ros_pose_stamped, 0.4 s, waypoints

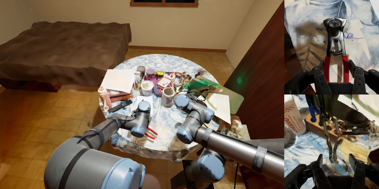R 363 -253 145, 31 -42 -85, -55 -81 20, 65. L 275 68 44, 0 0 -100, 83 -56 1, 59. Camera -125 64 937, 64 3 -77, 3 -100 -2
right_pose: {position: {x: 0.3633, y: -0.2532, z: 0.1450}, orientation: {x: 0.928, y: -0.257, z: 0.213, w: 0.167}}
right_gripper: {position: 0.0648}
left_pose: {position: {x: 0.2745, y: 0.0681, z: 0.0441}, orientation: {x: 0.884, y: 0.467, z: 0.000, w: 0.003}}
left_gripper: {position: 0.0594}

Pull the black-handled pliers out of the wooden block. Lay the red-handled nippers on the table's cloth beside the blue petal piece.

right_pose: {position: {x: 0.3637, y: -0.2537, z: 0.1255}, orientation: {x: 0.930, y: -0.231, z: 0.216, w: 0.189}}
right_gripper: {position: 0.0650}
left_pose: {position: {x: 0.2719, y: 0.1009, z: 0.0430}, orientation: {x: 0.863, y: 0.506, z: 0.001, w: 0.003}}
left_gripper: {position: 0.0190}
